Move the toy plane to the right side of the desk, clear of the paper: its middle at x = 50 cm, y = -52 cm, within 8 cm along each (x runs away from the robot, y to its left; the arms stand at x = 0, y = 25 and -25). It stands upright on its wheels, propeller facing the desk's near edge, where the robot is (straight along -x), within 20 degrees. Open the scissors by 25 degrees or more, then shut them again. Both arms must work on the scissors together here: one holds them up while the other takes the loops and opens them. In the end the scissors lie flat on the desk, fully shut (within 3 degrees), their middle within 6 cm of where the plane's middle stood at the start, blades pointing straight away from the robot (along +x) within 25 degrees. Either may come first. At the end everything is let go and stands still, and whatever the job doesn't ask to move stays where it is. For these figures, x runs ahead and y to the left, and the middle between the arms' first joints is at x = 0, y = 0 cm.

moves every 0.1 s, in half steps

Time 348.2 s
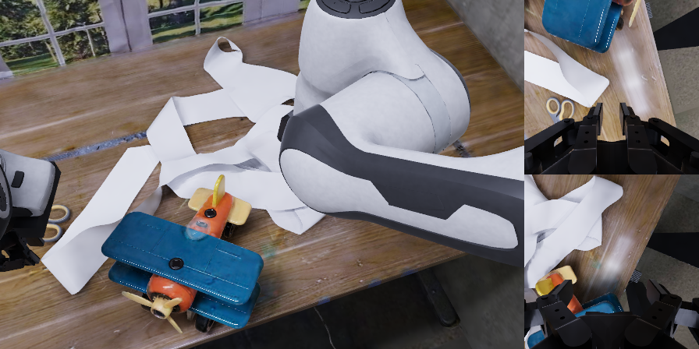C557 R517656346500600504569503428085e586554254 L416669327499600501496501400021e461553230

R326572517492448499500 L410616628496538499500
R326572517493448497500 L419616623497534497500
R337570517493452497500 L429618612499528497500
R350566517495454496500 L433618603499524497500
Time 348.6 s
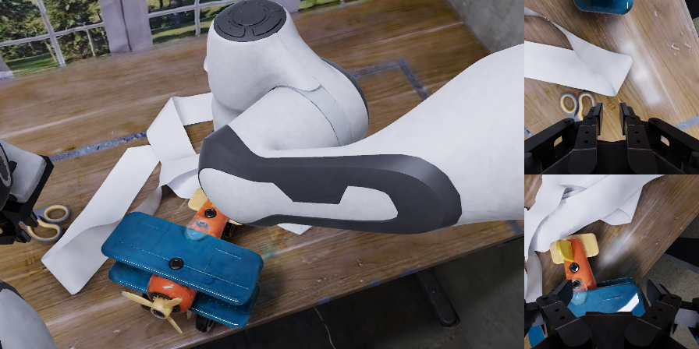C557 R496664346499600502583502444085e575553269 L406682341499600500480500402021e453558251

R375558519495462496500 L442614585499516497500
R396550520497466497500 L449608571500510496500
R424538518497474497500 L460592555500506496500
R447528516499480497500 L470578544
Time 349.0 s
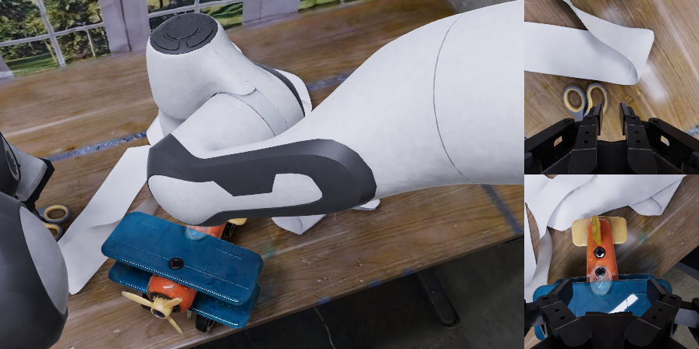C557 R479671347499600500592500460085e565556281 L398698351499600499473499404021e446567268

R467518513501488498500 L480558535
R482512508501492498500 L489542528
R489510506501494498500 L494528521
R494510504501494498500 L498518516
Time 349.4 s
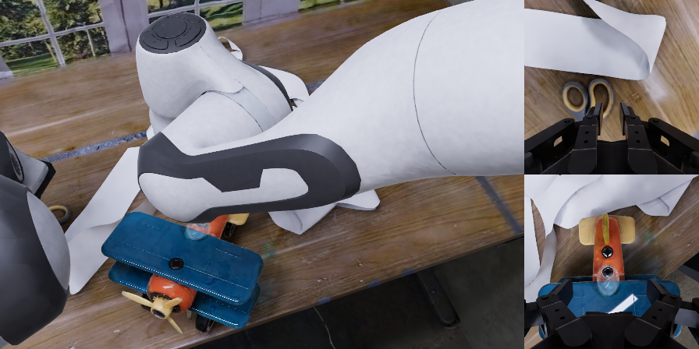C557 R477671348499600500592501462085e563556284 L396703354498600498473498404021e444571273

R494510504 L499514513
R494510504 L500514511
R494510504 L501514509
R494510504 L499514508
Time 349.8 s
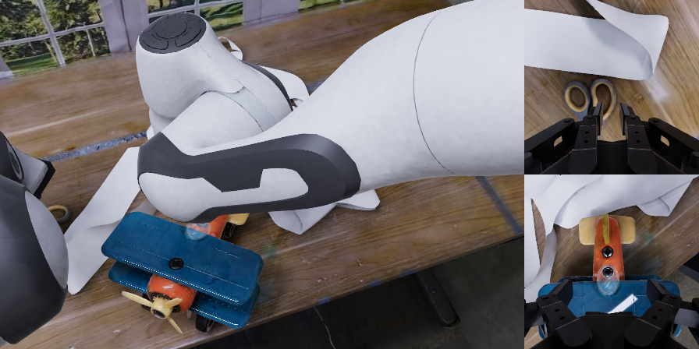C557 R477671348499600500593501462085e563556284 L396704354500600499473499404021e444571273

R494510504 L498512506
R494510504 L498508506
R493510502 L500506506
R495508502 L500506506
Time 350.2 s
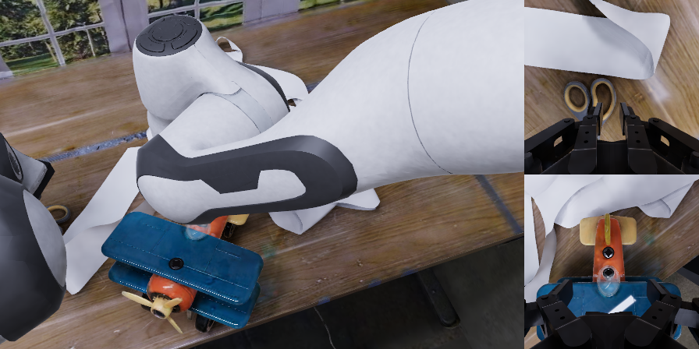C557 R476672348500600500593500464085e562557284 L396704354500600499473499404021e444572273

R497504503 L500506504
L500506504
L500506504
L500506504
L500506504
L500506504
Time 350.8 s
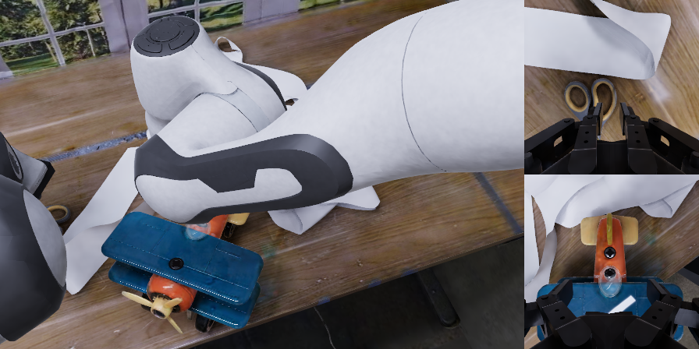C557 R476673348500600500593500464085e562557285 L396704355500600499473499404021e444572273

L501506503
L499504502
hold
hold
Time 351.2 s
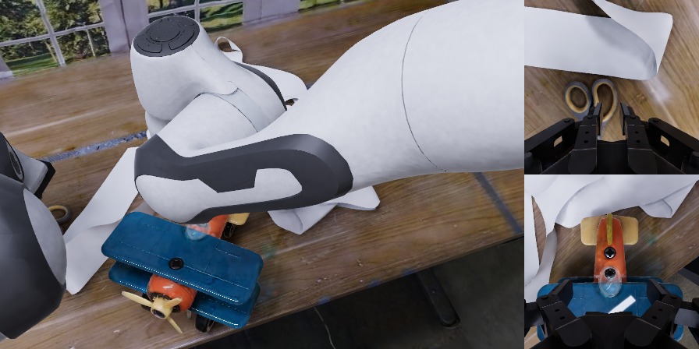C557 R476673349500600500593500464085e561557285 L396705355501600500473500404021e443572274

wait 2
R502506501 L501504498
R502514501 L501508496
R501536498 L500518494
R501558498 L501528492500502500500
R501584496 L501534492
R504594495 L501536492
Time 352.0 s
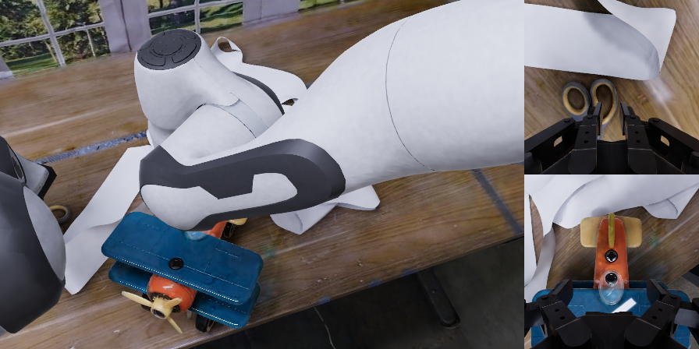C557 R475677349500600500594500465085e560558287 L395708355501600500472500404021e443574275

R504582495 L503530493
R505572498 L502526494
R505556498 L502522494
R505546498 L501518496
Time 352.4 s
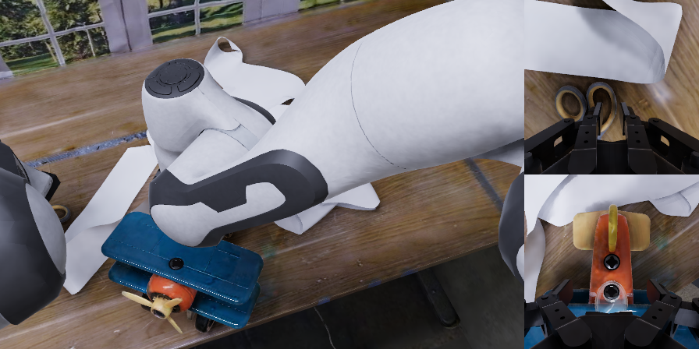C557 R475689349500600499594500466085e556561293 L395713354501600500472500404021e441576277

R505540498 L501514496
R508528497 L501510496
R508524497 L503508499
R508522497 L503510499
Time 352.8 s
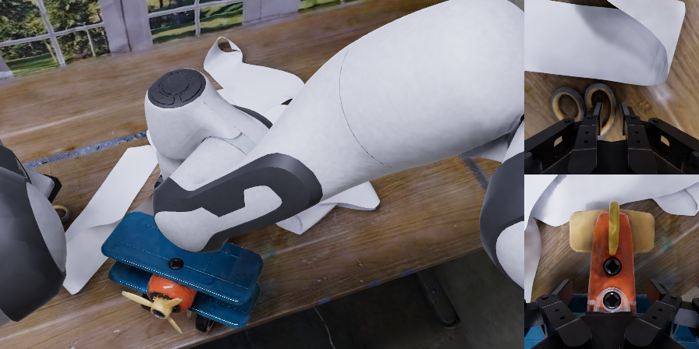C557 R475693349500600499594500466085e554563295 L396714354501600500472500404021e441577278

R508524497 L503510499
R506526496 L501512498
R506524496 L501510498
R506522496 L501510498
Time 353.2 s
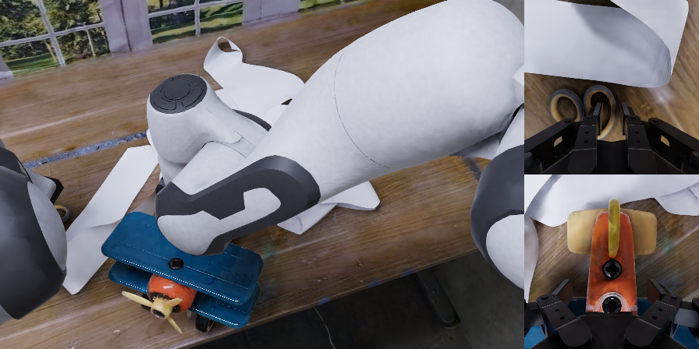C557 R475696349500600499594500466085e553563296 L396716354501600500472500404021e441577278

R506520496 L501510498
R506514496 L500506500
R506512496
R506508496
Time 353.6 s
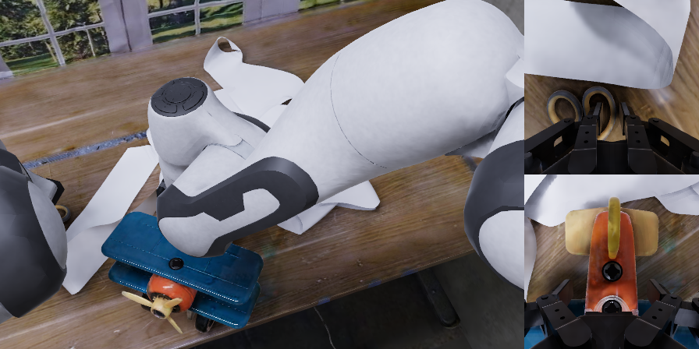C557 R475697349500600499594500466085e553564297 L396717354501600500472500404021e441578279

R506508496
R506506496
R506506496
R506506496
R506506496
R506506496
R507506494
R505506493
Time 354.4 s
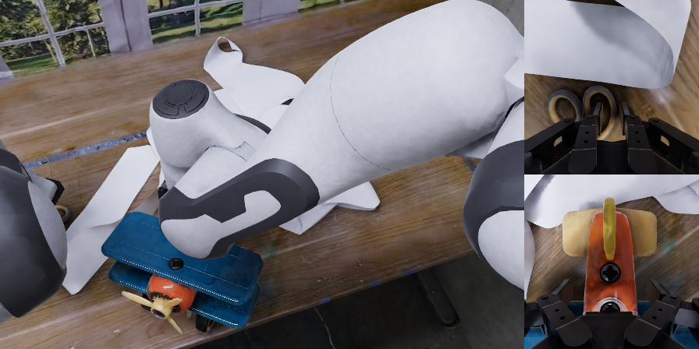C557 R476698349500600499593500464085e553564297 L396717354501600500472500404021e441578279

R502502494
hold
hold
hold
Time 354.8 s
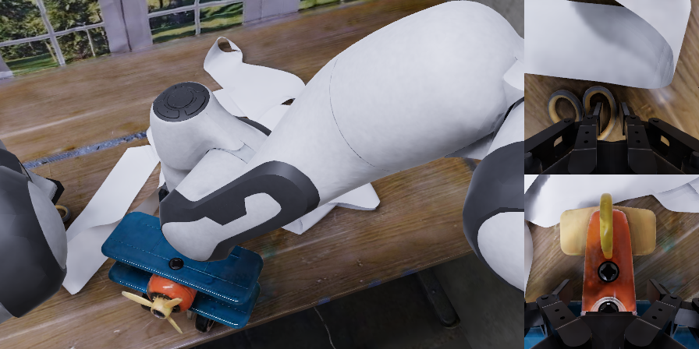C557 R476698349500600500593500464085e553564296 L396717354501600500472500404021e441578279

R500498500500498500460 L500500500500500500479
R501498498500498500460 L500500500500500500479
R501498498500498500460 L500500500500500500480
R500498500500498500460 L501500498500500500491
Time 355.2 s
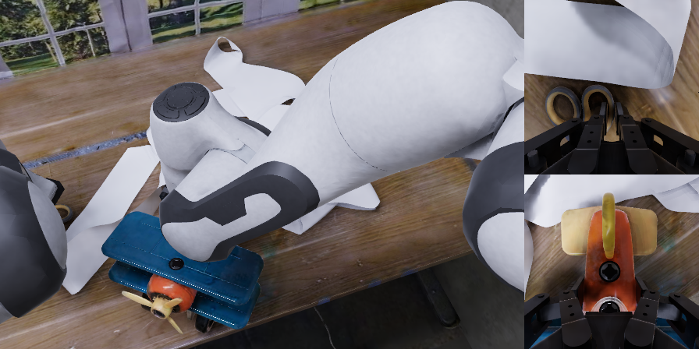C557 R476698349500600500593500464054e553564296 L396717354501600500472500404009e441578279

R501498498500498500460 L501500498500500500491
R501498498500498500460 L501500498500500500491
R501498498500498500460
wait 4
R502492501 L501494498
R502484501 L501486498
R502460501 L501466498
R502438501 L501444498
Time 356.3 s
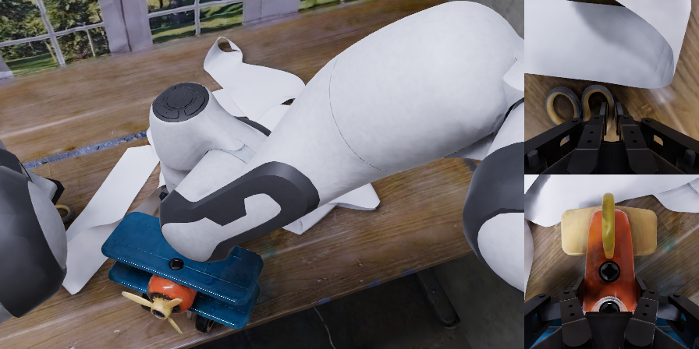C557 R476698349500600500593500464053e553563296 L396717354500600500472500404009e441577278

R504402501 L501410498
R504368500 L501380496
R515348506500498500490 L511356487498504499491
R524340509499496502490 L521344480499506497491
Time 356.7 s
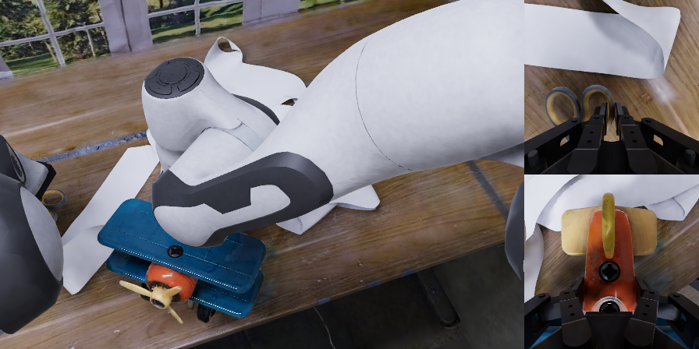C557 R477688350502600501594499465053e556561292 L396707356501600502472502404009e442574275

R552358520497492503490 L539356466501512496491
R576382531497490503490 L558374454502518494491
R608416548495484502490 L590404438505526491491
R632446557494482504490 L613426428507530488491
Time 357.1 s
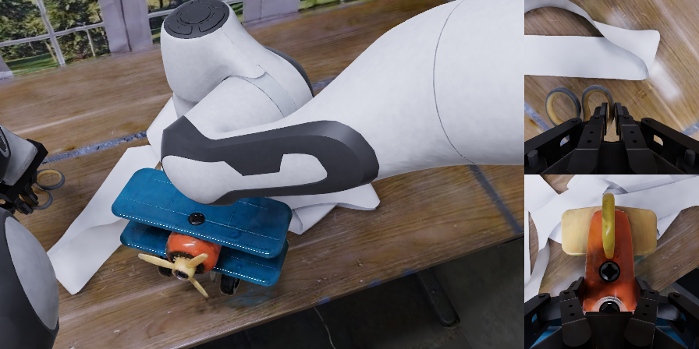C557 R487670357502600502596499472053e566556283 L402688355504600505462506408009e447564263

R652468562494478504490 L636448419510536485491
R660478563494478504490 L645460412513540483491
R661480562496476505490 L648466409515542484491
R656478562496476505490 L648468409516542485491
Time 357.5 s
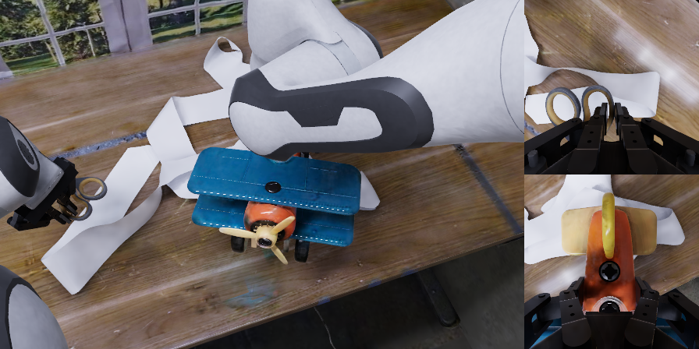C557 R512670369503600501599497484053e572554281 L422684348516598509445517418009e454558252

R652476562498474506490 L648468411516542485491
R649476564498474506490 L647468413518544486491
R648476565500474506490 L648468415518544486491
R648476567500474506490 L650470416518544486491
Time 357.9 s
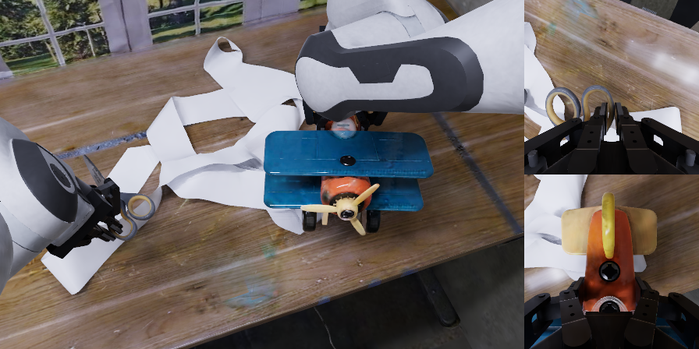C557 R536670381503600500600497498053e576554282 L443682339528595513431529434009e460554241

R649478570500474506490 L640470421518540487491
R647478574500474506490 L632472424516538487491
R645478579500474504490 L609474433512532490491
R642480587500474504490 L594476440511528489491
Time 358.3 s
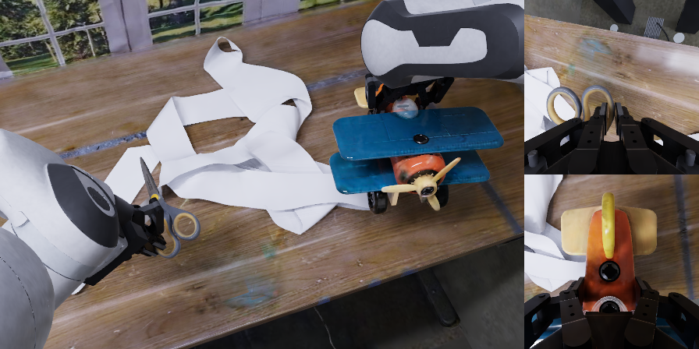C557 R561668390502600501599498511053e580554284 L461680332536592514422538451009e464553232

R641486595499474504490 L571478450507520492491
R642490599497474503490 L554480459505514493491
R632502598496476505490 L536482467502508494491
R621512591494478504490 L526484471501506496491
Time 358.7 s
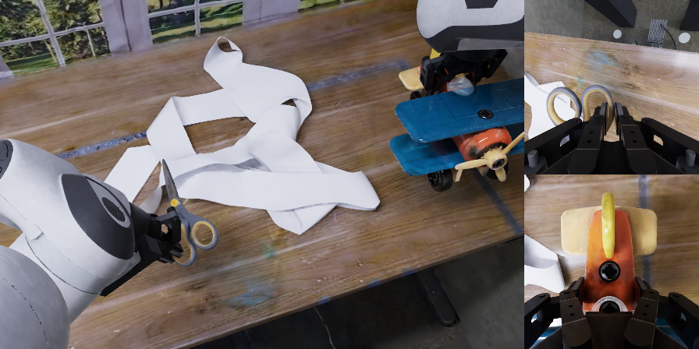C557 R584668401503600502597497524053e582556291 L466679329538591515419541457009e466552228

R600530581496482505490 L521484474
R582542572496484505490 L520486476
R554562559495488507490 L520486476
R538576551498492506490 L520486476
